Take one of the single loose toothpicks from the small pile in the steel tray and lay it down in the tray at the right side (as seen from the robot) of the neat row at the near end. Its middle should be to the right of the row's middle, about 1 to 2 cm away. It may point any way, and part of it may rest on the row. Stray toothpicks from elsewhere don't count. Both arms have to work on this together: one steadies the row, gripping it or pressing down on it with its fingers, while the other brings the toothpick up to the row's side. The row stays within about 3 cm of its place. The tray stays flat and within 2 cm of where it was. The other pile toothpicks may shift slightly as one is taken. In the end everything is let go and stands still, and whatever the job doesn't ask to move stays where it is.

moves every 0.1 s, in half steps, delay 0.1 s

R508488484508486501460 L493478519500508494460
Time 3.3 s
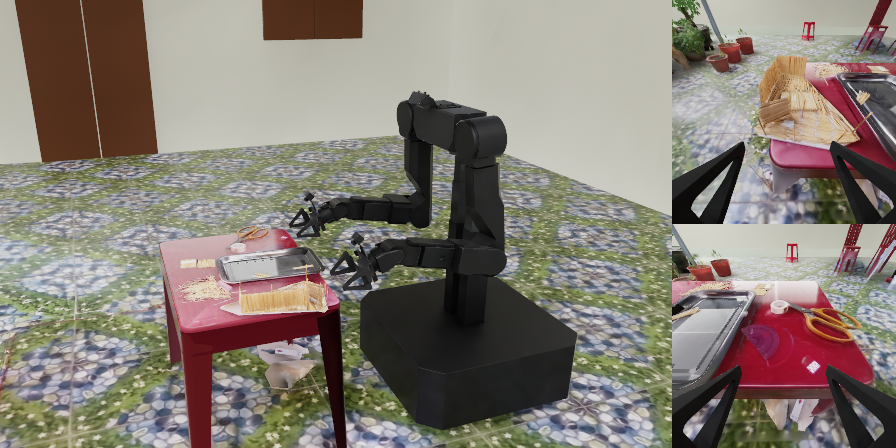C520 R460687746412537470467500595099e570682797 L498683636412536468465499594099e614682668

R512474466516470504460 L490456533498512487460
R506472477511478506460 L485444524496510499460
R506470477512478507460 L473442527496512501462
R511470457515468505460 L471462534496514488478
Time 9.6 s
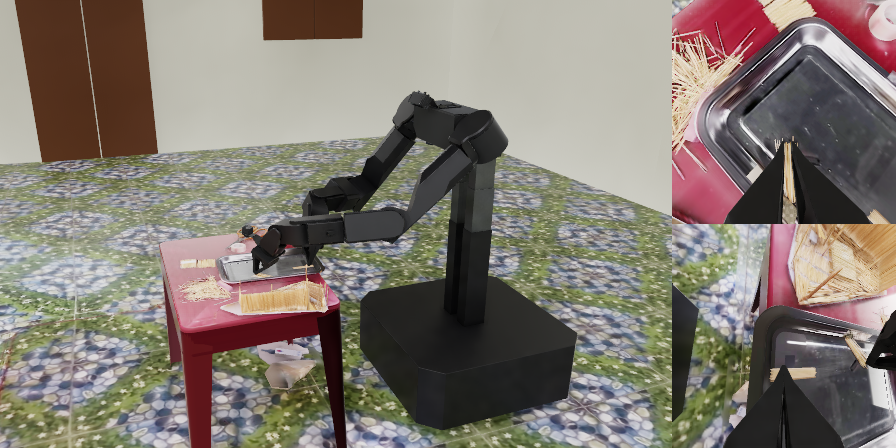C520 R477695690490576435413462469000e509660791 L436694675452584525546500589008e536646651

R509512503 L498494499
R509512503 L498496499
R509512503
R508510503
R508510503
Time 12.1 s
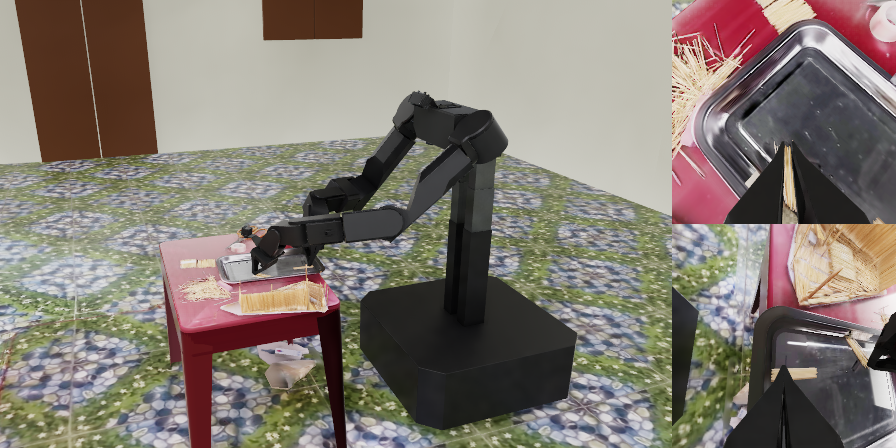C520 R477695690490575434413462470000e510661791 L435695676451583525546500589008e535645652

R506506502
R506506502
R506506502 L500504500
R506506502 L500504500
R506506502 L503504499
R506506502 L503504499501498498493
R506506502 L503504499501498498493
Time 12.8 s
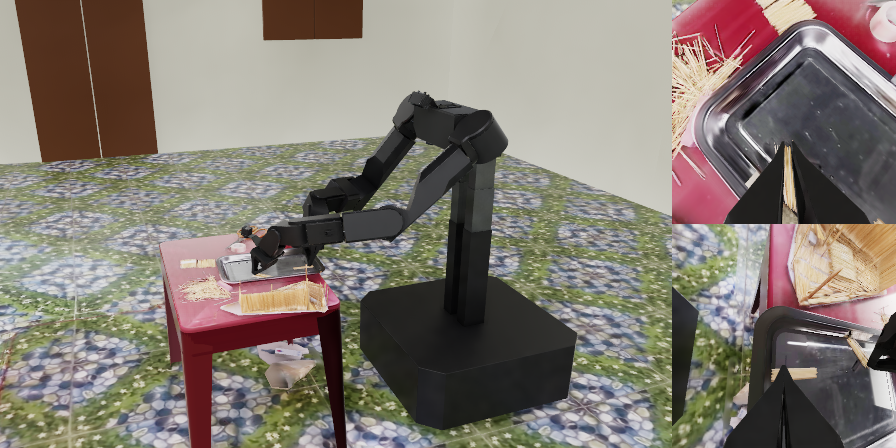C520 R477695690490575434413462470000e510661791 L435695676451583525546500589004e535645652

R506506502 L504504501
R506506502 L502504501
R506506502
R506506502
R506506502
R506506502 L500492500
R506506502 L500482500
R506506502 L503470503
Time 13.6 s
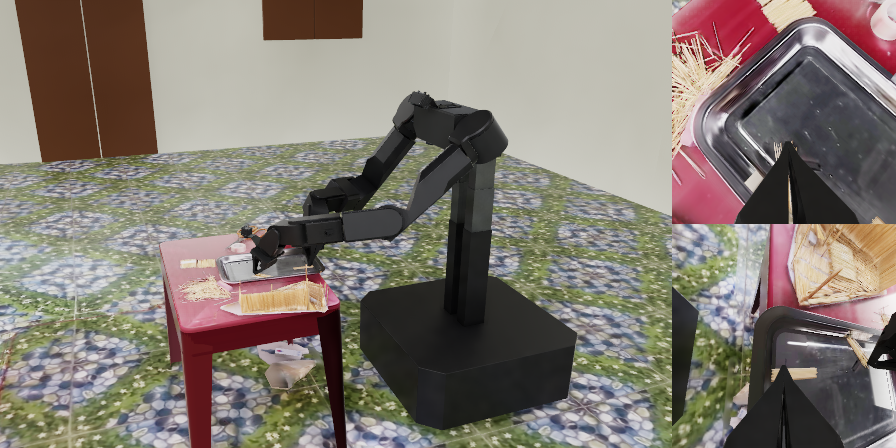C520 R477695690490575434413462470000e510661791 L436695676452584524546501589000e535645652

R506506502 L504458508
R506506502 L511454517504502508500
R506506502 L515444518502500511500
R506506502 L502450511502500513500
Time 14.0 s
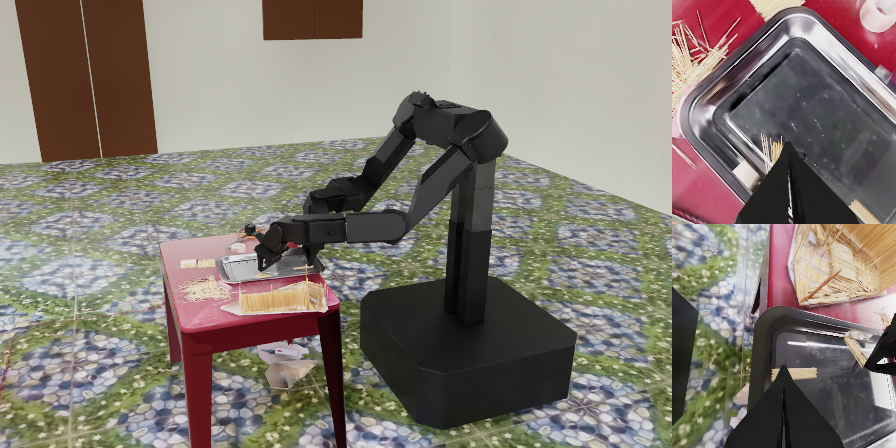C520 R477695690490575434413462470000e510661791 L440693679456587524547499588000e537649653

R506506502 L492462499502500511500e507500486
R504506501 L490470488502498507500
R504506501 L490474481495500507500
R506506502 L488472481497500508500
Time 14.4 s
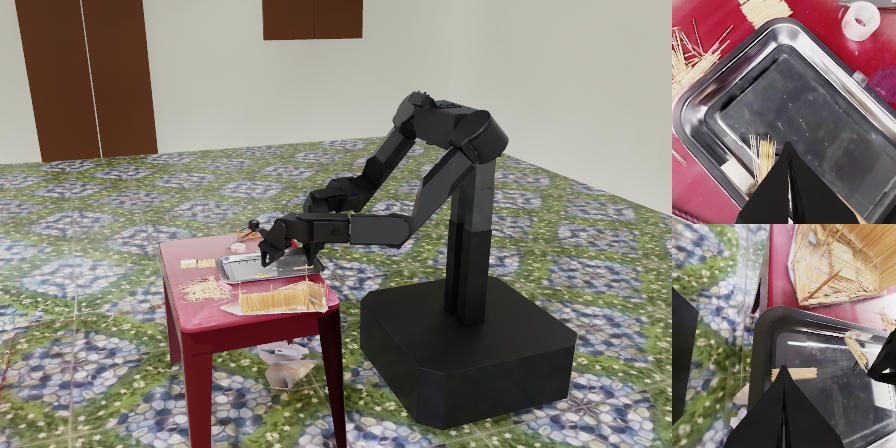C520 R477695690490575434413462470000e510661791 L442692682455585526546497589000e540651653

R503506503 L489472483497500508500
R505506504 L490476486497500508500
R504506501 L495486496
R503506503 L498496499
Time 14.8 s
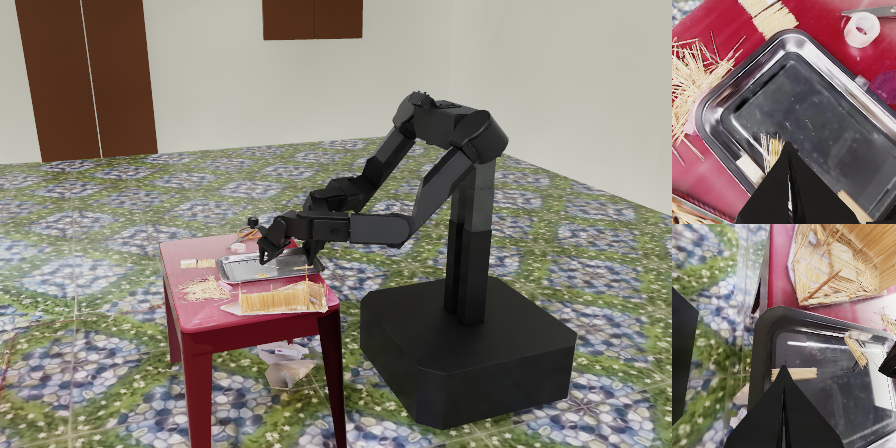C520 R477695690490575434413462470000e510661791 L440689680452584525546500589000e540651651

R503506503
R503506503
R503506503
R503506503
R503506503
R503506503
R503506503
R503506503 L516498514510506491500
R503506503 L531498526519512482500
R503506503 L533500527522512480500
